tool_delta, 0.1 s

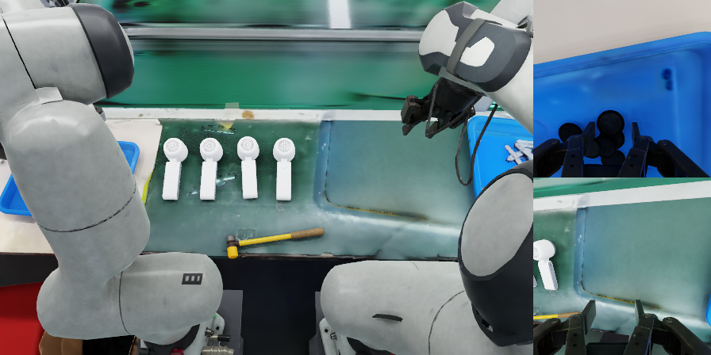R 319 676 469, -17 98 1, 98 17 -2, 53. L -507 881 495, -4 99 -13, 96 0 -28, 50. Camera 907, -1 88 47, 100 2 0

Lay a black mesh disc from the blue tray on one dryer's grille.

R500500500500500500501 L505496509500503501499
